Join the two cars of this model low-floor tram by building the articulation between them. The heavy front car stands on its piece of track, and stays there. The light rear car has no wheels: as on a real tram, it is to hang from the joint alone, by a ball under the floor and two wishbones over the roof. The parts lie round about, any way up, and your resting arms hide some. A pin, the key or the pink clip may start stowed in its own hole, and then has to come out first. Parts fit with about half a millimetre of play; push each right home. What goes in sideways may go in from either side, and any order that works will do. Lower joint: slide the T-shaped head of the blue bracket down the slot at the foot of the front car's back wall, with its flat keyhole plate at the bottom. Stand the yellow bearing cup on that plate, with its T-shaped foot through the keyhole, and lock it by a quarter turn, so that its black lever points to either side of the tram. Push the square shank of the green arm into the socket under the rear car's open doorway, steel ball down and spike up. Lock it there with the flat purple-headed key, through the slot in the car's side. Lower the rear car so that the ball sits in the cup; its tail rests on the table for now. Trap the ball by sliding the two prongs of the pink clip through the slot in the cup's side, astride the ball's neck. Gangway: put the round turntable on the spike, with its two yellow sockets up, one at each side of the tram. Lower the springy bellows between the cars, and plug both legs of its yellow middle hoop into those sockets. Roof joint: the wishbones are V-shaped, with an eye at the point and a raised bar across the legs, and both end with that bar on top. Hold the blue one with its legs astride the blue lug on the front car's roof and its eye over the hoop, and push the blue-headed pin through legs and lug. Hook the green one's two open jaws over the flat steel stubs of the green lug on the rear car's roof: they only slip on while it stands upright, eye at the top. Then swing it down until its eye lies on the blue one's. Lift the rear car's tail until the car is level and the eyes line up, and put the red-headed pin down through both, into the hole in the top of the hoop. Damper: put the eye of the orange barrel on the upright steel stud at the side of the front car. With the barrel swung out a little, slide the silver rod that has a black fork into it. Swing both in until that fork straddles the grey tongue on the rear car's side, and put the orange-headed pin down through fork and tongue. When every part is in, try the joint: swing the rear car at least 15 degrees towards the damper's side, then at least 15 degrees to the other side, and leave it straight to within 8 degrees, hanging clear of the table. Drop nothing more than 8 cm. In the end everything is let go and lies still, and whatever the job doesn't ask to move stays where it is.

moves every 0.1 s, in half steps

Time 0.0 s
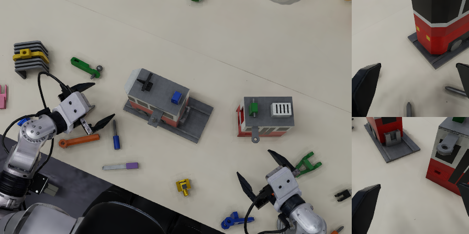C576 R542713278448541575582499557083e546694201 L457718316572544554554515417083e410697246

R502470495 L495470498
R506438489 L490440498
R505410487 L487416495
R504404485 L485412496
R513406475501510502500 L480412494496498502500
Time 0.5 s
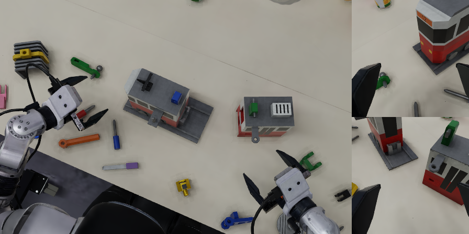C576 R543702276449542575582498557083e549690199 L455706315571544555553516417083e407694247

R521404464502522499500 L473410492493498503500
R547406442490532493500 L453400492481502506500
R568406426480538489500 L432392495470504511500
R586418423468532488500 L423400503464504512500
R590428426465526489500 L422414506463504510500
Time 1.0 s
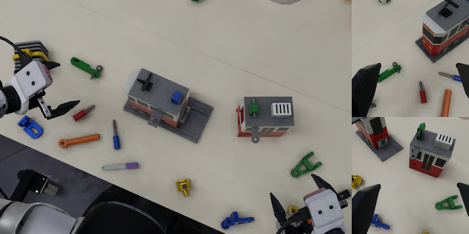C576 R555682262468557576592499539083e552675192 L444684314568560542548507412083e401674256

R583432446468518492500 L432426510470502507500
R575434463473514492500 L438430514480500509500
R547454482486508498500 L461454511491498504500
R526478491496506500500 L479476507
R511492495 L493490503
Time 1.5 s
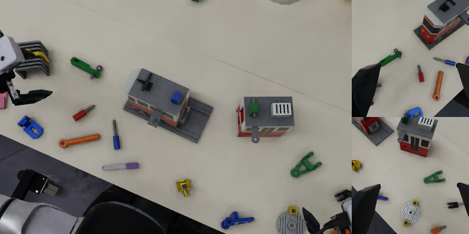C576 R565673256474569567594502534083e554660194 L435675315565568533546498411083e401660260

R508494499 L495494504
R508496499 L495494504
R508496499 L497494503
R504496500 L499494503
R504498500 L498496501
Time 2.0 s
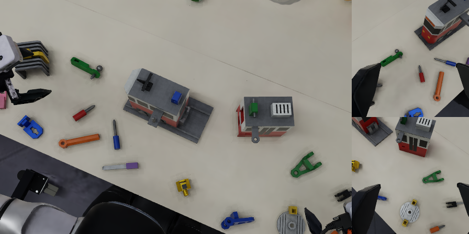C576 R566673255475569568594501533083e554660194 L434674316565568533547498412083e401660260

hold
hold
hold
hold
R498490505505498487460
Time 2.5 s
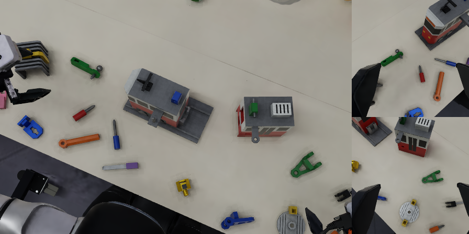C576 R566673255475569568594501533083e554660194 L434674316565568534547498412083e401660260

R498478510510496474460
R494462516517490455463
R492452521523486444482
R487446525526480434493
R483444527528476429500
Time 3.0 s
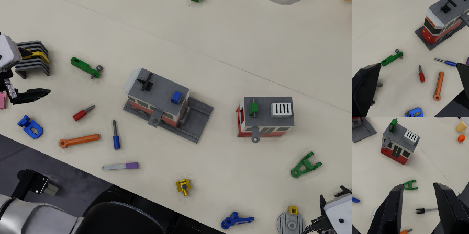C576 R564664259493565576584463539032e553662193 L434674316565568534547498412083e401660260

R480448529527470427500
R475452528525466428500e496506491
R471462528524460430500e496508491
R465466529523456433500
R460474528526450434500
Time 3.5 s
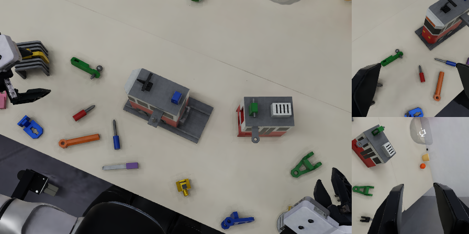C576 R558654265501550587540421546032e553664192 L434674316565568534547498412083e401660260

R460488528523450438500
R460502528522446440500
R459508531520446441500
R460522533519444444500
R460532533519444444500
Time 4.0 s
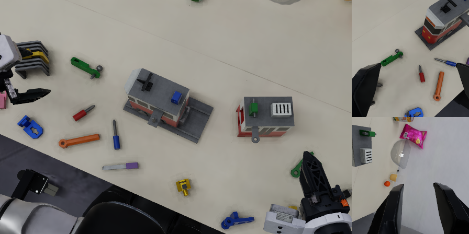C576 R550654272485538591481408535032e554666194 L434674316565568534547498412083e401660260

R461546537518444442500
R464554538518446442500
R467568539515452439500
R471574539515458439500
R478586540509466437500
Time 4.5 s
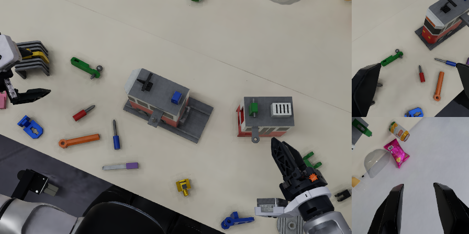C576 R543664281469535589433426506032e556665200 L434674316565568534547498412083e401660260

R484588542508472433500
R487598545502482429500
R489598549503488427500
R492594547502496429500e508540547
R495590544499500433500e505548550
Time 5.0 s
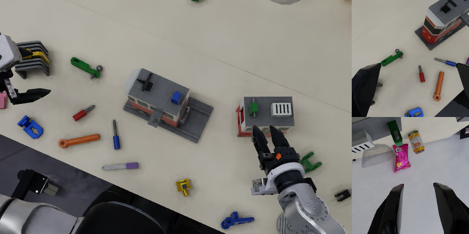C576 R541683292482546587405470496032e558669209 L434674316565568534547498412083e401660260

R501574537498506442500
R503560531497510449500
R499550533498506466500
R495538537499502478500
R498522525500500489500
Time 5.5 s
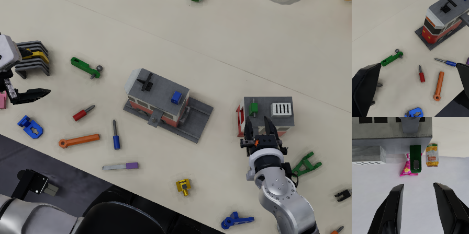C576 R541694299499550587400497500032e558676217 L434674316565568534547498412083e401660260

R499510512
R495498504
R493494505
R493494503
R493492503
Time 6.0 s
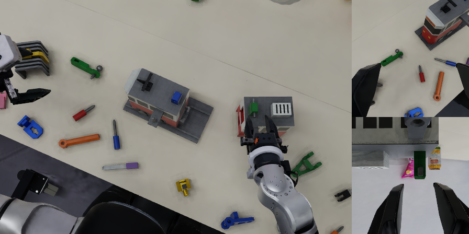C576 R542696300501551586400500501032e557677219 L434674316565568534547498412083e401660260

R493494503
R493494503
R495496502
hold
hold
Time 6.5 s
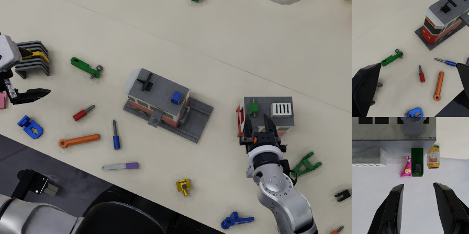C576 R541695300500550587400500500032e557677219 L434674316565568534547498412083e401660260

hold
R500504509
R502510519
R506516524
R509520525
R507514516
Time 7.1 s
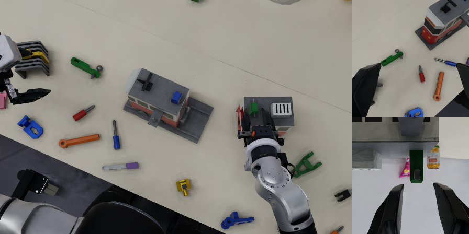C576 R540697304500549587400500500032e557679223 L434674316565568534547498412083e401660260

R506512515
R506510513
R505510515
R505510515
R505510515e500492511
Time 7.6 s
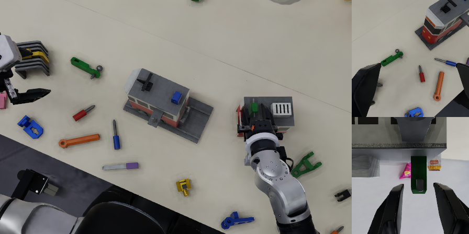C576 R541699308500550587400500500032e556680225 L434674316565568534547498412083e401660260

R505510515e502488510
R504510509
R502508504
hold
hold
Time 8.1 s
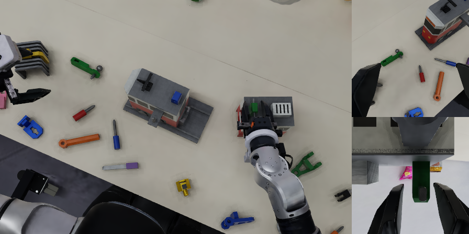C576 R541700309500550587400501500032e556679226 L434674316565568534547498412083e401660260

hold
R503500501499500503468
R501500502499500503468
R500500500499500503482
R500500500500500500487
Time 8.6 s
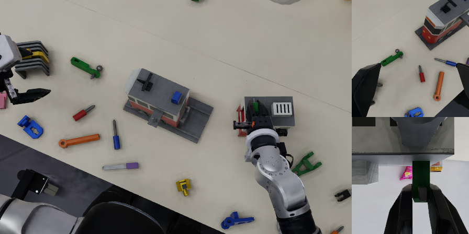C576 R541700309500550587400500500014e556679227 L434674316565568534547498412083e401660260

R499500498500500500487
R500500500500500500487
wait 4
R500480500
R500460500
R503446501500508504490
R504438505504516509490
R515444504502530514490
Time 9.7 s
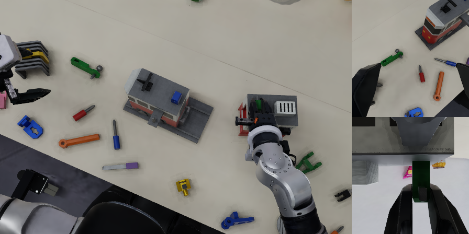C576 R542693309504552585400497506014e556675229 L434674316565568534547498412083e401660260

R527448506501542517490
R547458512500554515490
R565470513501562513490
R576486515501564506490
R580498513501564502490
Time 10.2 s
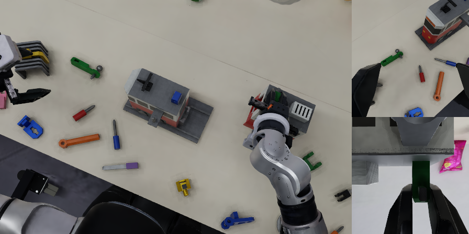C576 R552688311532554577411489545014e554676235 L434674316565568534547498412083e401660260

R578508514498566496490
R580514513498568490490
R570516511499568487490
R564518507498566486490
R547518503497560484490
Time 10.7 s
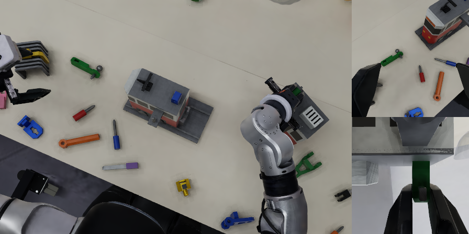C576 R564694314565555552441494580014e547678246 L434674316565568534547498412083e401660260

R538514501497556484490
R526510499497544484490
R521502497498536486490
R514502498501522487490
R509502500502512490490
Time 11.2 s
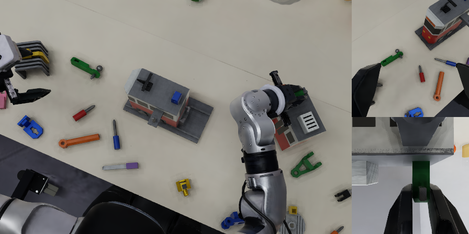C576 R568699314579553530465499594014e539679253 L434674316565568534547498412083e401660260

R506504504502504490490
R502508505501500493490
R502502504503500492490e503494501
R500500504501498493490e504492500
hold
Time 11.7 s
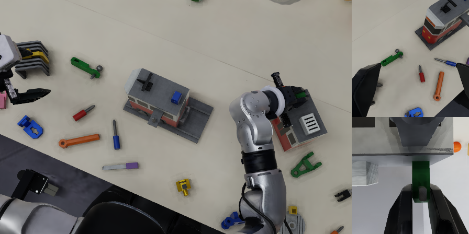C576 R569700313582550529467499594014e539679253 L434674316565568534547498412083e401660260

R495498504
R495498504
R495498504
R495498504
R495498504
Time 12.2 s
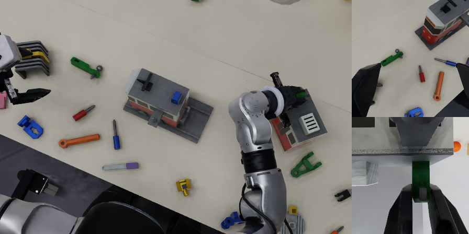C576 R569700314582550529467500594014e539678253 L434674316565568534547498412083e401660260

R497498503
hold
hold
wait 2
R500500500500500500514 L515520500504504500460
R502500499500500500514 L529542501508510499460
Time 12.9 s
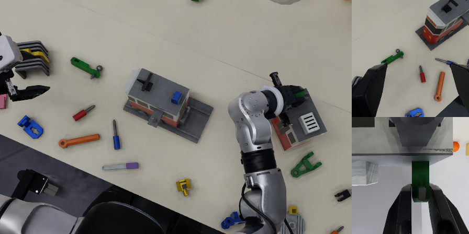C576 R569700314582550530466500594020e539678253 L435675316565567534547499412059e401661260

R502500499500500500512 L557566490506518499463
R503500497 L573580483503520501483
R498486495 L592588462490520507493
R490474491 L602592444481518511500
R483464490 L601592421471516519500
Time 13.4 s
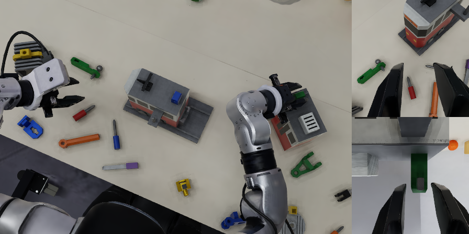C576 R568698314582549530465500594027e539678253 L450690312567569526537500407032e401667261

R481460491 L592590405467514525500
R484466489502502505500 L571588394470516531500
R489474490503502512500 L556590388473518534500e522456534
R492478486506500519500 L536588393480520535500e523466533
R493480484508498527500 L527584397486520532500
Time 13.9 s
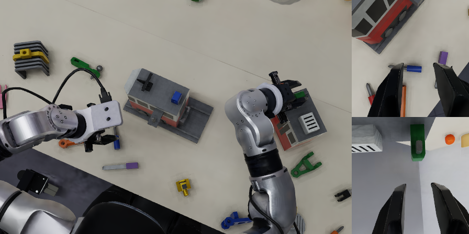C576 R565689312579553532465495594027e543673251 L468706292551585509523496403032e407661270

R481478471513498549500 L517578409490520526500
R472476462517500569500 L499580413493520529500
R469468455522504580500 L489564435501518526500
R466472452524506584500 L493550450505518522500
R472468451528514584500 L499546468502512514500
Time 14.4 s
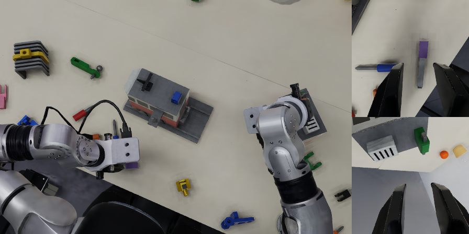C576 R563683303552576538475470592027e553663242 L469719280538592505512500401032e412669277

R478470451530518583500 L506546478500508509500e521524517
R486474447531524580500 L503532488500504504500e510510509
R488472448532528578500e524488420 L505516496
R494472446535532574500e519482409 L504506494
R497478443535536574500 L505502496
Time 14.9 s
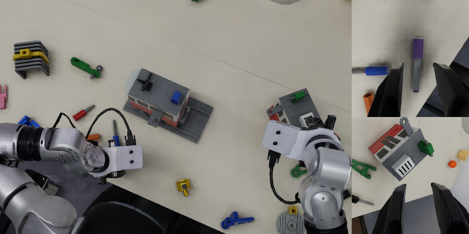C576 R562679289511585552522447582027e559661223 L469725277534594504509501400032e414671279

R496488445534534572500 L505500496
R499476448538536566500 L505500496
R504470446537536560500 L505500496
R506464445538538556500e484528420
R514446437535542555500e483542436 Le501488502
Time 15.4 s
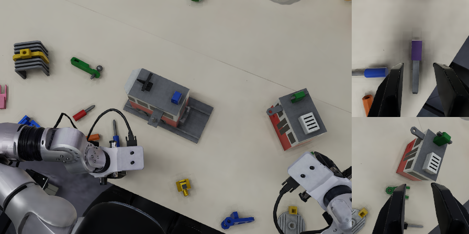C576 R563682274489574566569457559027e557665203 L470725277535594504508501400032e414672279

R519444424528546558500 Le498486501
R520450417508542558500
R517458418492536556500
R510466434482526549500
R508474444479522546500
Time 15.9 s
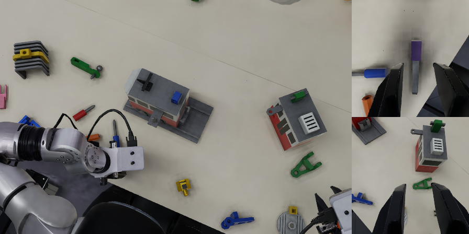C576 R565674259479568570592490537027e555667196 L470725277535594504508501400032e414670279

R505482467487512530500e494458487
R504490483494508516500e495474489
R501494497501502506500
R503492501
R504498498
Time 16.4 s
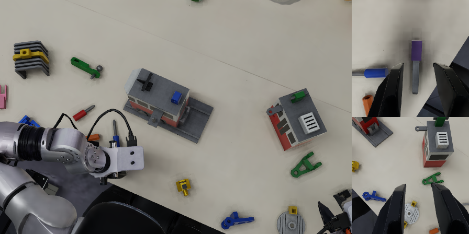C576 R565673256475569568594500534027e554663195 L470725277535594504509501400032e414670279

R504500498
hold
hold
hold
hold
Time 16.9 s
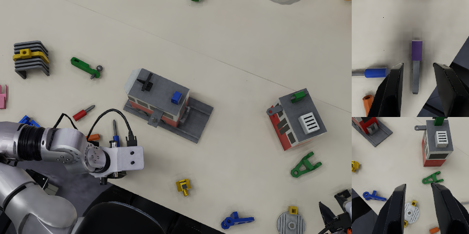C576 R566672256475569568594501533027e554663195 L470725277535594504509501400032e415670280

hold
L503510501
L505520502
L507528501499502503500
L508530503
L503522501
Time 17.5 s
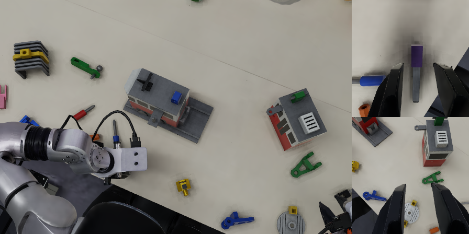C576 R566672256475569568594501533027e554662195 L471729277534594504507501400032e416674280

L503520503
L504518500
L506520499
L502518499
L504518498
